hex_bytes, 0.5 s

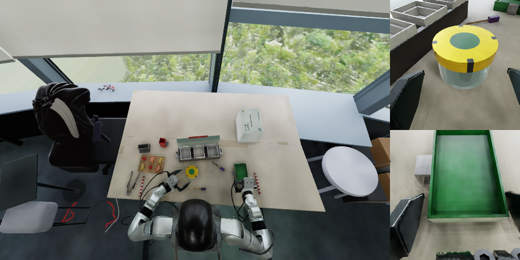R 265 1029 168, -4 58 81, 100 2 4, 81. L -68 1002 179, 80 25 55, 57 -1 -82, 81. Camera 1050, -1 90 43, 100 1 0

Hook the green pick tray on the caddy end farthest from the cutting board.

7FC80181B8167D48034D6800800800800800800014
